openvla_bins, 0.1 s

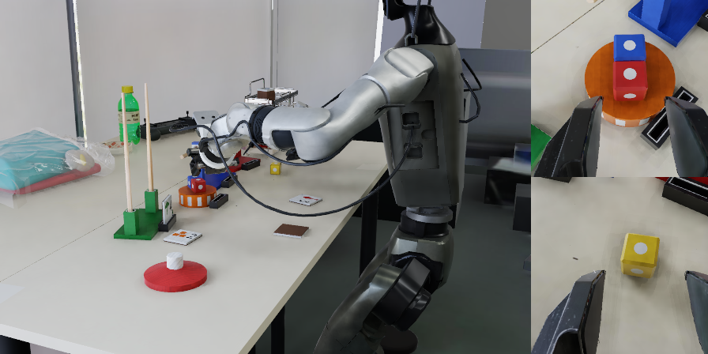R 58 -52 1473, -81 55 18, 2 -27 96, 44. L -118 -11 1217, -32 36 87, 92 -11 38, 34. Camera 400, 0 -96 -27

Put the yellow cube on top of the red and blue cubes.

127 132 128 129 139 130 133 128 128 128 128 128 128 106
